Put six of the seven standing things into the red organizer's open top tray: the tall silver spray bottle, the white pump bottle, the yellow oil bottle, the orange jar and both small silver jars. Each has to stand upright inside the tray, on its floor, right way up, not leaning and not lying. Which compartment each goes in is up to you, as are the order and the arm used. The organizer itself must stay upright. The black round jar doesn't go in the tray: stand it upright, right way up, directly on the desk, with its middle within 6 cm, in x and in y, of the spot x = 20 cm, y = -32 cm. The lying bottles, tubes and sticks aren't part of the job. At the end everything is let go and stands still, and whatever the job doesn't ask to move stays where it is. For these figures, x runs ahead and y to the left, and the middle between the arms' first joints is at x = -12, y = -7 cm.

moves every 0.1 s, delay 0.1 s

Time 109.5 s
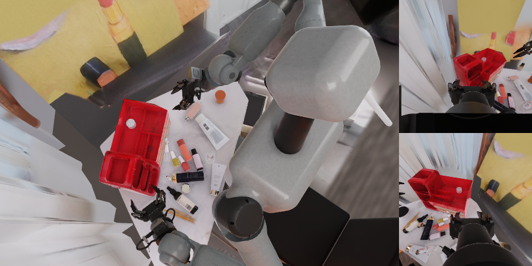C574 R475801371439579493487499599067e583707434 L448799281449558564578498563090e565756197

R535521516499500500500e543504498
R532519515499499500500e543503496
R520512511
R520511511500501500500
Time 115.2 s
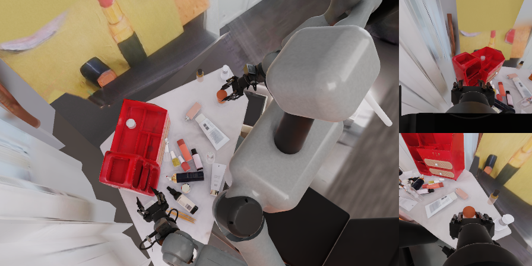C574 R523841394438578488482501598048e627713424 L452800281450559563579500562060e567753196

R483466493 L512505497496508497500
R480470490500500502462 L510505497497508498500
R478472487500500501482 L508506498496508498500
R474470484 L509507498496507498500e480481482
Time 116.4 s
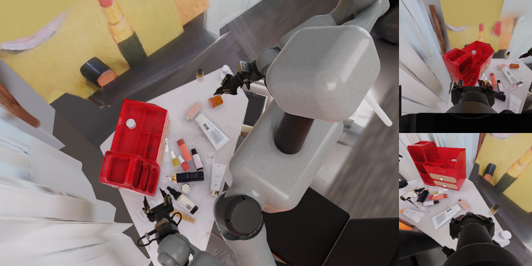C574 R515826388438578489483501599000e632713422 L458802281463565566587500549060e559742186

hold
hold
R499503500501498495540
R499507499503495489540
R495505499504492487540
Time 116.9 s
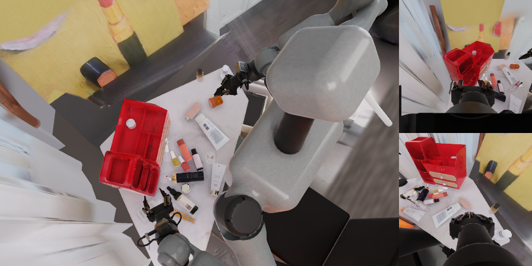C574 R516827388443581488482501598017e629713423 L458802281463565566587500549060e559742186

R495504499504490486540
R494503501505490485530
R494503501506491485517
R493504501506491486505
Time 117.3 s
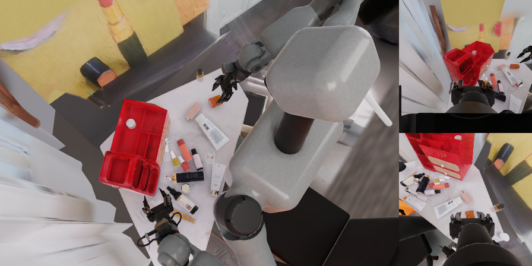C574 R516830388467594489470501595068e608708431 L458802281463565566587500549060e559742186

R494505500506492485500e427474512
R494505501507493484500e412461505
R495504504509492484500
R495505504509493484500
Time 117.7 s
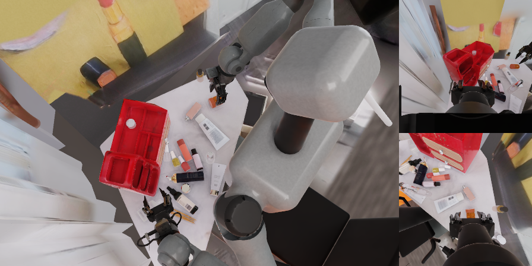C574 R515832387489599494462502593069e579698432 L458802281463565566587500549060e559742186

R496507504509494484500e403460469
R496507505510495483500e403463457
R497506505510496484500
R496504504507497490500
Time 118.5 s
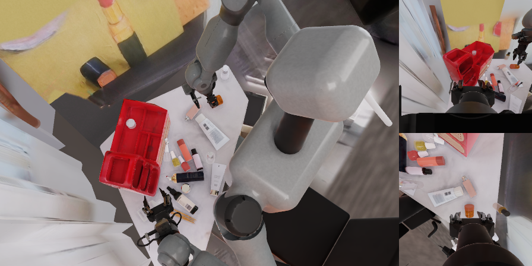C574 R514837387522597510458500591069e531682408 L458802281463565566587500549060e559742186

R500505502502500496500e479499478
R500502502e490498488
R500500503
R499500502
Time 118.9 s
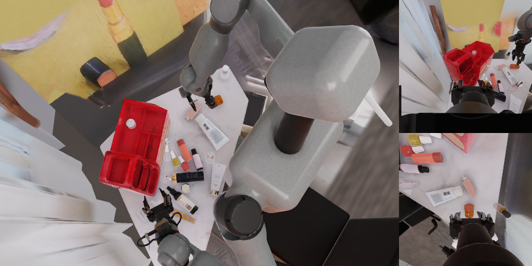C574 R515838388526596512458500591069e524682402 L458802281463565566587500549060e559742186

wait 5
R500510501
R500518501500499500500
R502515500
R502513500e491509494
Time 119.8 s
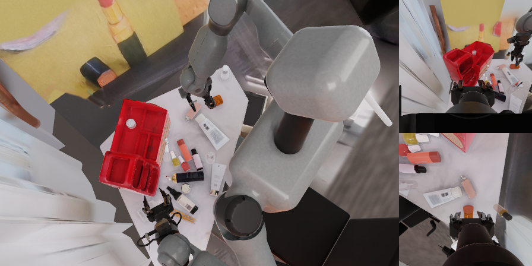C574 R514843388526596512458500591069e523685402 L458802281463565566587500549060e559742186

R500513501e491509494
R502512500
R502510499
R501508500500499499500
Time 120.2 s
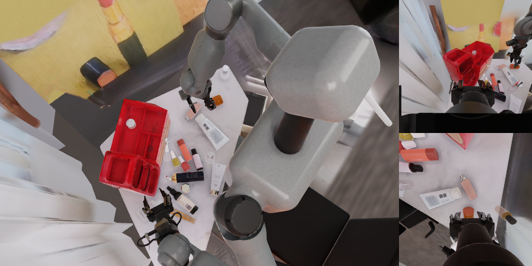C574 R514847388526596512458500591069e521688400 L458802281463565566587500549060e559742186

R501507501
R501507500
R502508500
R502507500
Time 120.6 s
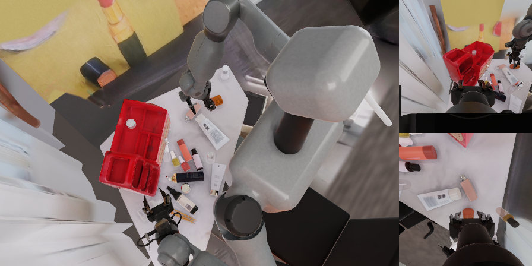C574 R514849389526596512457500590069e520691400 L458802281463565566587500549060e559742186

R502504499
R501502499
hold
hold
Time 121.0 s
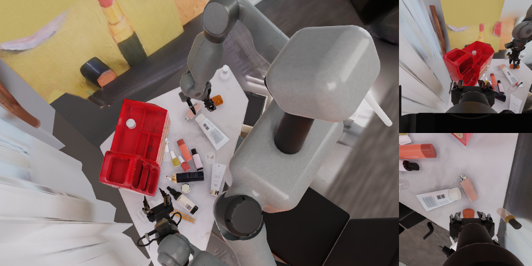C574 R514850389526596512457500590069e519692400 L458802281463565566587500549060e559742186

R503502500
R504503500
R504503500
R503501500
R502500500
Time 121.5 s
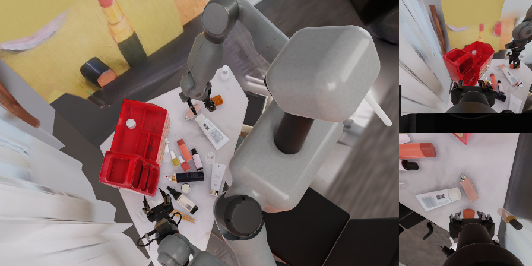C574 R514851389526596512457500590069e519692400 L458802281463565566587500549060e559742186

hold
R502500500
R502500500
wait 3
R500500500500500500460
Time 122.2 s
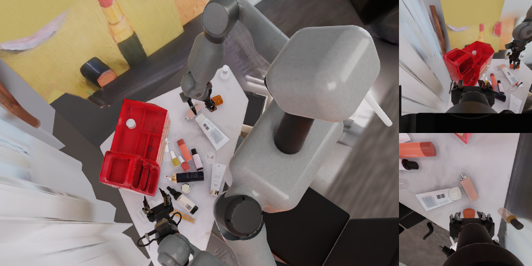C574 R515851389526596512457500590069e519692400 L458802281463565566587500549060e559742186

R500500500500500500460
R500500500500500500460
R500500500500500500460
R500500500500500500460
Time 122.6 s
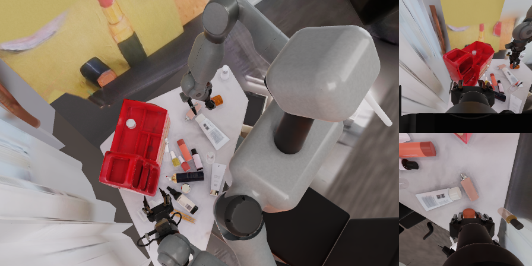C574 R515851389526596512457500590047e519692400 L458802281463565566587500549060e559742186

R500500500500500500460
R500489500 L505501501499501500500
R500477500 L511502502
R497467495500500502490 L513504503498504499500
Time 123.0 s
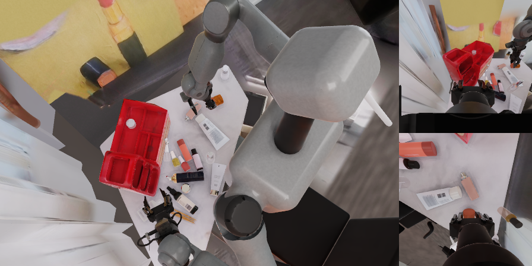C574 R515847389526596513457500590047e521689400 L460803281463566566588500548060e559740185

R495464489499501504490 L512506503497506498500e484483487
R495467488498501504490 L510506502497507498500e479482485
R491468486497501508490 L510507501497507498500
R488469483495502511490 L508507501496507498500
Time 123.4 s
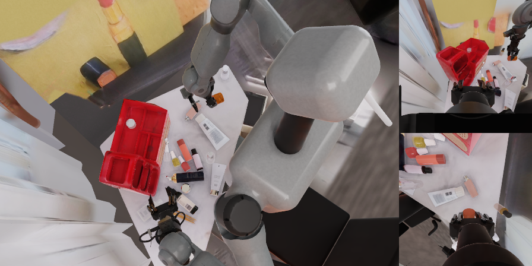C574 R513835384520598510458499591047e527677401 L464805282471569566591500540060e554736182

R490470482495502511490 L506506501496507499500
R487470482495503512490 L506506501496507499500e477486489
R485470480495503513490 L507508500496507499500e474483489
R485474483495503511490 L506507501497506499500
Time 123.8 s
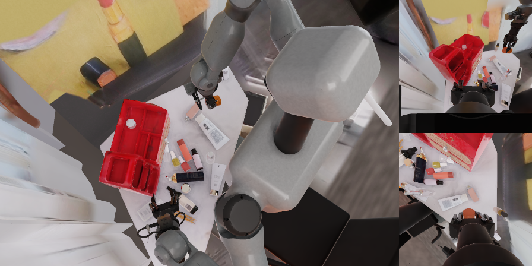C574 R509823377503600502461499592047e537667405 L467807283479573564595500531060e547732178

R483475483495502511490 L506507501497506499500
R478474483495503513490 L507508501496507499500
R480476484496503512490 L507508501496507498500e474487493
R479478485496502512490 L507508501496507498500e472485493
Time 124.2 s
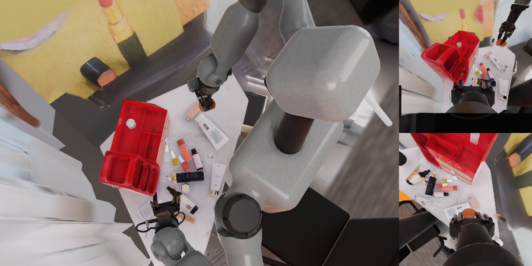C574 R502814370487599496465499594047e547662408 L469810283486577563597500523060e538729176

R476477483495502513490 L507508501495507499500
R478479485495502512490 L506507501496506500500
R476480486496503512490 L507508502497506500500
R473480486496503513490 L508509502496507499500e472488498
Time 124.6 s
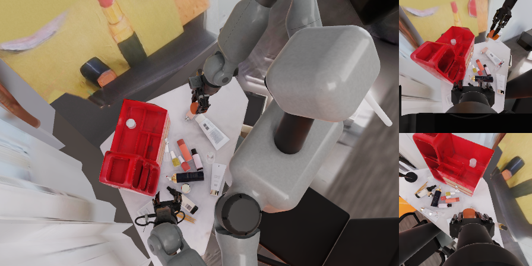C574 R492806364470595491468499595047e554660410 L472813284492580559599500514060e528725174

R475481486496502511490 L507509501496507499500e470487498
R475483487496502511490 L506509501496507500500
R470482487496503513490 L506510501496507500500
R475485487497503512490 L507509501496506499500
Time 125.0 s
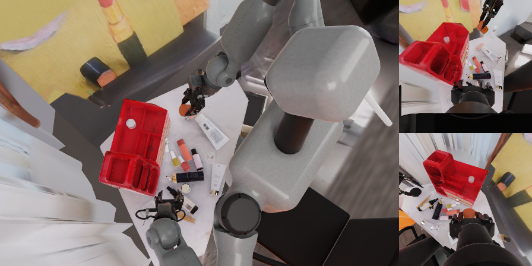C574 R481799359453588487472499596047e556662413 L474817284498583555600500504060e518722174

R474486487497502512490e499514510 L507509501496506500500
R472485485496502512490e496517510 L507510502496507500500e469489504
R474487487496502511490 L507510502497507500500e469488505
R473488487497502511490 L507510501496507500500
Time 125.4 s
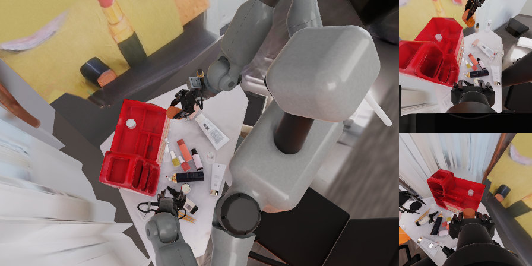C574 R470793354439578485475499597047e554667415 L477820285503586551600500495060e508720175

R469488487497503513490 L507511501496507500500
R472490487497502511490 L507511502496507500500
R473493487497502511490 L507512501496506501500
R467491486497503513490 L508512502496507501500
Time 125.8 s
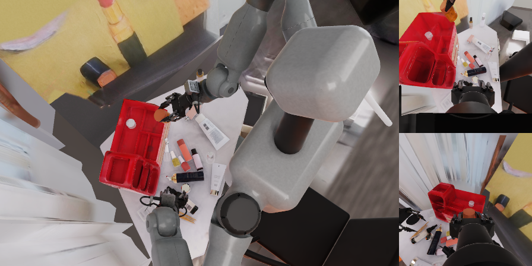C574 R458787350425565485480499598047e548673416 L479825286506589545599500486060e497717178

R472495486497502511490 L508511501496507500500e469492512
R471498485498501511490e475527498 L506512501496507500500
R467499486498502512490e473535497 L507514501496507501500
R470500486497502511490 L508513500496506501500
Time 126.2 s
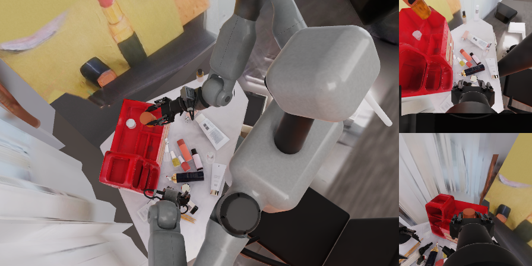C574 R445785346414550486484499599047e538683414 L482829287509591540597501476060e484715183

R472506486498502509490 L510513499496506500500
R471509486499502509490e479545497 L508514500496506500500
R473510486499501508490e486550502 L507513499497505500500
R480510491497502505490 L506510499498504500500
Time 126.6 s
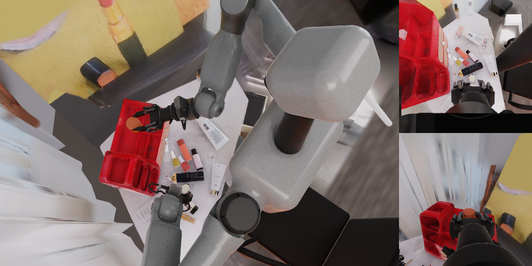C574 R434787340408537487486499599047e530696412 L484834287511593535595500469060e473713190

R485511496499502503490 L506509499
R488510495e500529503 L504508499499501500500
R491510495e505530507 L503507498
R493508500 L503506499
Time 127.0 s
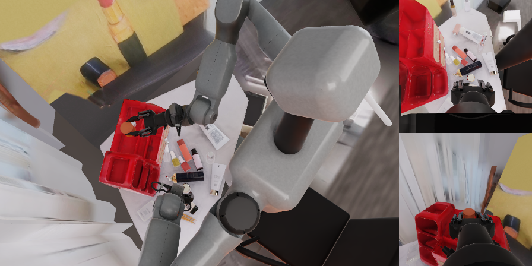C574 R430791339407535488487499599047e528707413 L485837287511594533594500467060e468712194

R493506501 L503505499499501500500
R494504499e503514503 L503504499
R494503497499499501490e504516503 L502504500
R495504499 L502504500
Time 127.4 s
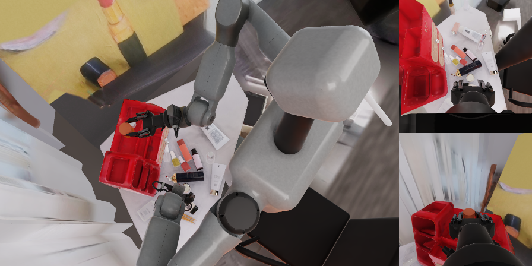C574 R428793338407535488487500599047e529713414 L486839287511594532594500467060e466712196

R495504501 L502504500
R495502499 L502503499
R496500498e501509500 L501502499
R498498498e502508501 Le496497504
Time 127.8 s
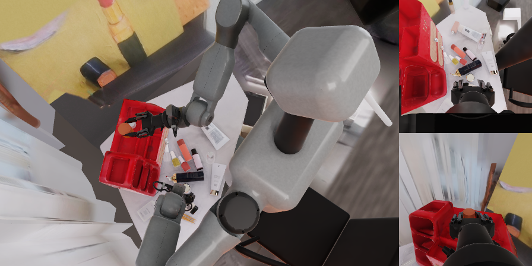C574 R427795339407535488487500599047e530716414 L486839287511594532594500467060e465712197

Le496497504
hold
R498499499
R499499499
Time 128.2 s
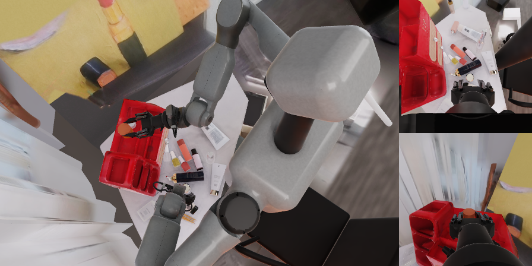C574 R427795339407534488487500599047e530717415 L487840286512594532594500466060e464712198

hold
hold
hold
hold
R500510499 L501508504
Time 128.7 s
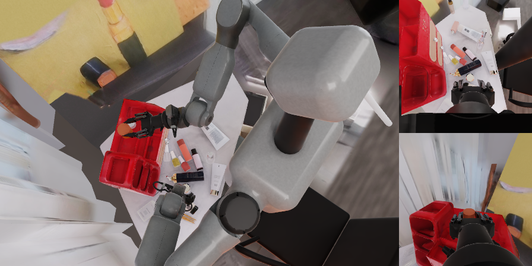C574 R427795339407534488487500599047e530717414 L486840287512594532594500466060e463712198

R500518499 L502514507
R502520499 L502513505
R502516499e503519499 L502511503
R501513500e504519500 L501511504
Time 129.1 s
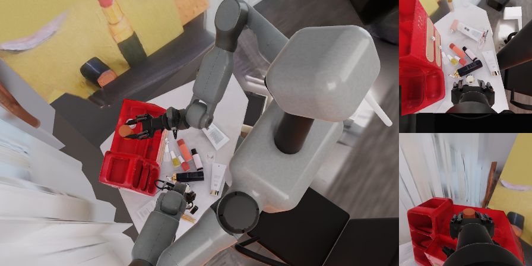C574 R427800338407534488487499599047e530722414 L487845289512594532594500466060e457713206

R500512502 L501510503e486500519
R500510502 L500507502e487498518
R500507501 L501506500
R501507500 L501506501
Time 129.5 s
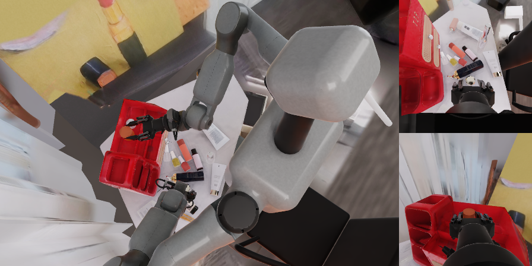C574 R427804339407534488487500599047e531726414 L487848290512594532594500466060e452713212

R500507500e504512500 L501506501
R500507499e505514500 L500506502
R501507501 L500505502e492499514
R501504502 L501502502e493497512
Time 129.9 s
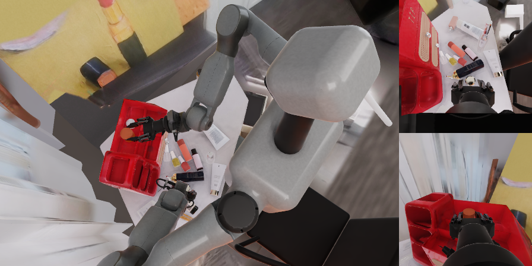C574 R427806338407534488487500599047e532729414 L488850291512594532594500467060e451714214

R500502502
R500502502
R500502502
R501502502
R501502502
R501502501
R501501501
hold
R500501501500501500514 L500500500500501500460
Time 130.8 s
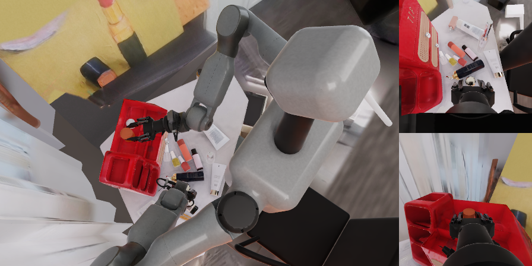C574 R426806338407534488487500599047e532730414 L488850291512594532594500466060e449714217

R500501500500501500513 L500500500500501500460
R501501499500500500510 L500500500500500500460
L500500500500500500463
L500500500500500500463
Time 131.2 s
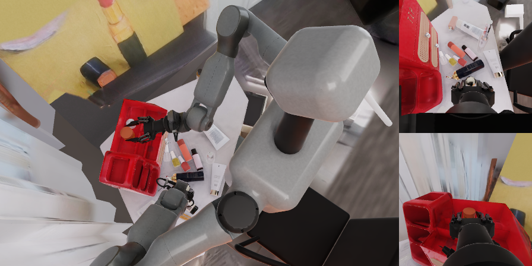C574 R427807339407534489488500599058e532730414 L488850291512594532594500466039e449713217

L500500500500500500463
hold
R501488499 L501493500
R503476499 L502485499
R511466508 L504475500
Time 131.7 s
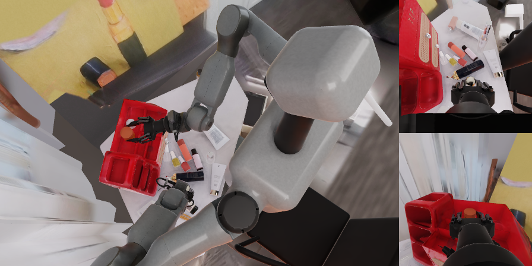C574 R428803338407534488487500599058e534727416 L488848291512594532594500466039e451712215

R518463516500499500500 L505470501
R523472523501498499500 L503470507e507483490
R525480526501496499500e541479526 L501473510501501500490e502483499
R527486528501496498500e546481525 L499475511
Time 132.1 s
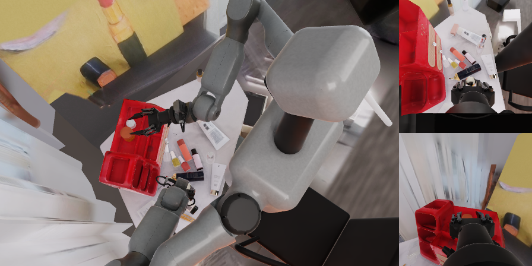C574 R436792343408535483482500598058e543718423 L488836292512594532594500466039e454707210

R516491522 L500485506
R517494521500499498500 L498486510500501500490
R524497520500496497500 L496483513500502499490e491482517
R528497530501496497500 L493479520e489477522
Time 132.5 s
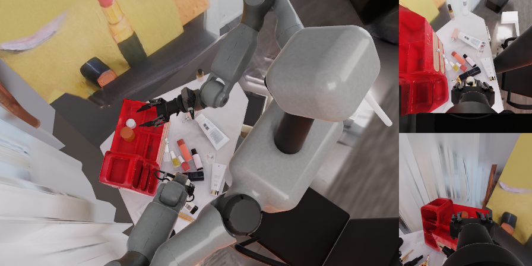C574 R444790351410538479477500597058e556712429 L488829297513594532593499464039e454702211

R518497522 L494487511
R518500522501498498500 L496488511500501501490
R525503520501495497500 L494484516e492481521
R528504531501496497500 L492481522500502500490e491475527
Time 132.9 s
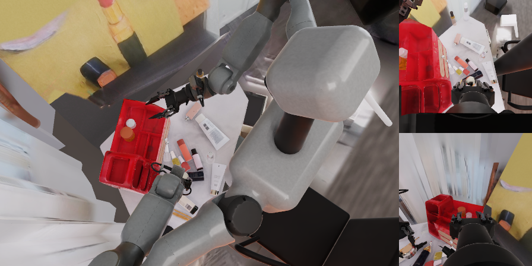C574 R453790358413541473471500596058e570707433 L486824302513594532593499463039e451695217

R518502522 L493488513
R517504522501499498500 L493489513
R524507520502495496500 L493485516e497478521
R527508529502496496500 L490482522e497472528
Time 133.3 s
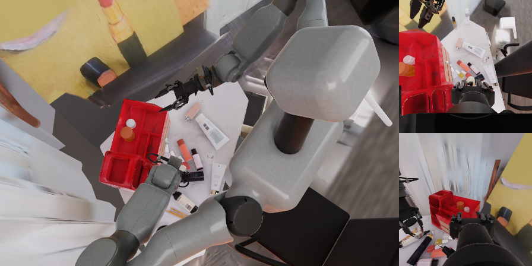C574 R462792365417546468464500593058e584705434 L484818308515594531593498462039e449689224

R515503523e533501499 L491489513
R516506523502498497500e531503497 L492489513
R523508522502495496500 L493486518501499500490e501480520
R525509531502496496500 L490483523e502474526
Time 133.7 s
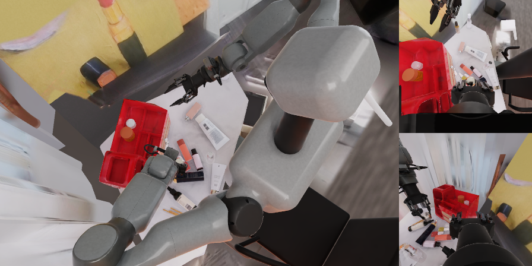C574 R471795372422550463458500591058e597704434 L481813314515594532593498462039e448681232

R516506522 L492490512
R515507522502498498500 L492489513500499501490
R522510521502495496500 L492486518500497500490e503483518
R526513529503495495500 L489483524e505478523
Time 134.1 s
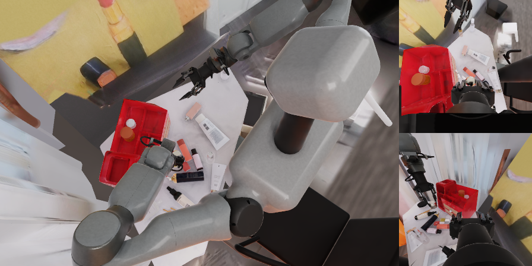C574 R479799379427555459451500587058e607704432 L479808320514594532594498465039e449674239

R515506521502498497500 L492490514
R515507521503498497500 L492490515500498501490
R522510520503494495500 L492487518500496500490e505485517
R526513528504494494500 L489484524501497501490e508480521
